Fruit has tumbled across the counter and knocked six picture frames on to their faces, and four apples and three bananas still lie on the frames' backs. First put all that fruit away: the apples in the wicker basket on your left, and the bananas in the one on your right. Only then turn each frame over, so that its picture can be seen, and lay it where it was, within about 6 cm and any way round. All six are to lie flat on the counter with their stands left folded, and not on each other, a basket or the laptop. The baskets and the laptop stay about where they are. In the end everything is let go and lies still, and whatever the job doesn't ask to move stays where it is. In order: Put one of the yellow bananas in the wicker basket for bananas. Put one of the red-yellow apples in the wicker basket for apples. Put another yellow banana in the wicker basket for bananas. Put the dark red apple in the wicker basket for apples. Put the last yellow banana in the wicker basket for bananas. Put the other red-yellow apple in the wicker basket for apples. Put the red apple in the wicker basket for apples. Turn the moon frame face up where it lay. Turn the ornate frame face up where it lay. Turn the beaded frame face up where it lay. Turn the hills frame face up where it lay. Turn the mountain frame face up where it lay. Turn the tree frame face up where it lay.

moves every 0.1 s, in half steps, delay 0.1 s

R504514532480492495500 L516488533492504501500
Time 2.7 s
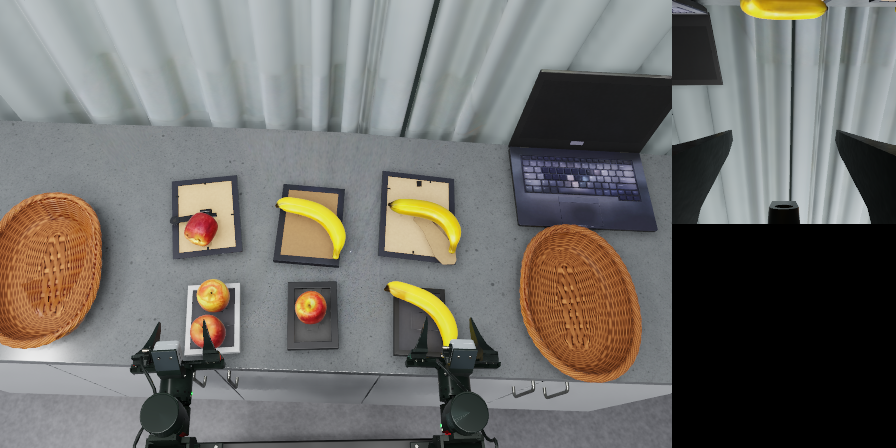C564 R565744316502503600400500502084 L436749315494508599400503493084

R508528563463486487500 L534474566484508505500
R507534577439472480491 L556442596481512509500
R509534577426462473491 L569422613481516513500
R513552551410456470489 L591442608465522516500
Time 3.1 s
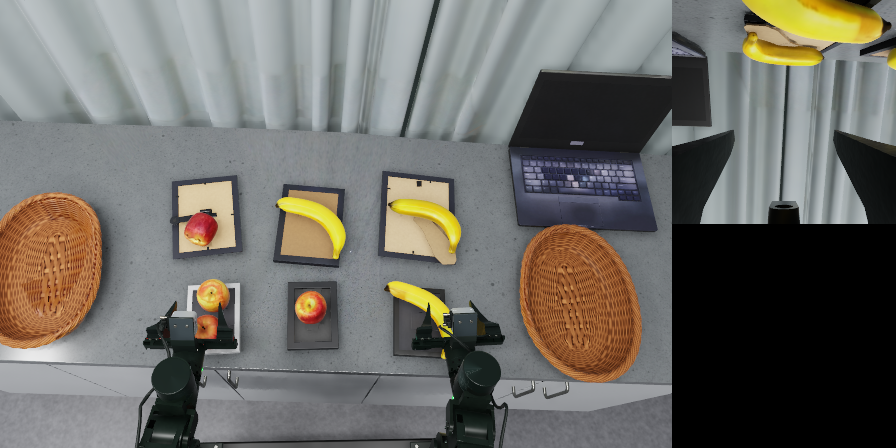C564 R569749329493539592401509489077 L447746330503527596400498504084

R512572523402456469494 L604464597453524517500
R509578487402458469495 L617490574440528522500
R511576463404460469500 L624510557432532525500
R507550462437476480500 L631534521424536527500
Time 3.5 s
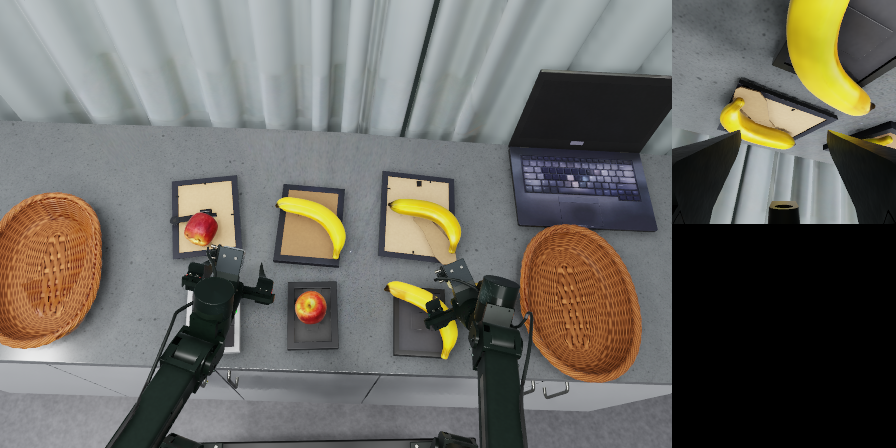C564 R572761332486585550410510458069 L469742346515559580403491525084

R502524474470488492500 L633552493418540527500
R499506488492496499500 L614574450422538525500
L593586422428534523500
R500504498 L558578418447526518500
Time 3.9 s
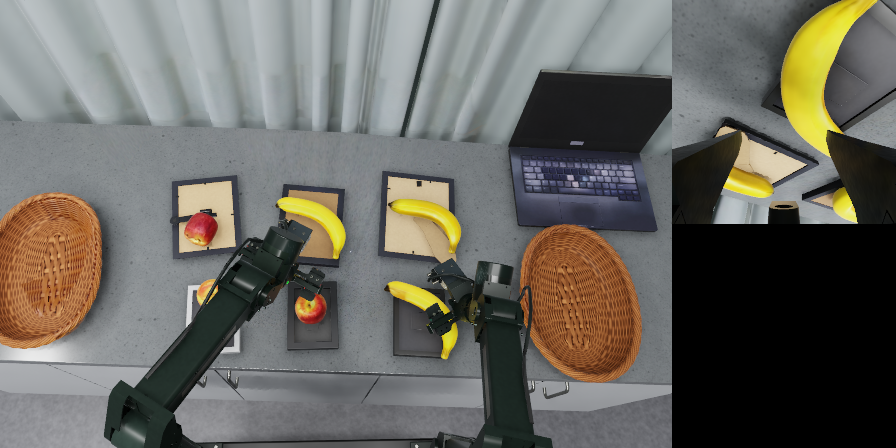C564 R572763329488591539413509452069 L492754340518590539414495551084

R498504498 L537564428463518512500
L515532461483508507500
L509512485494502504500
hold
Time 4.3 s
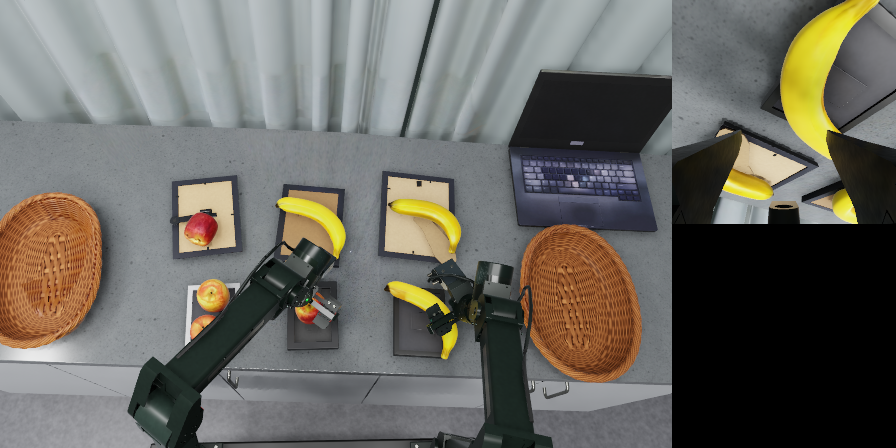C564 R572764329487592538413508452069 L496761330515596523419499558084

hold
hold
L502500504
L502498504
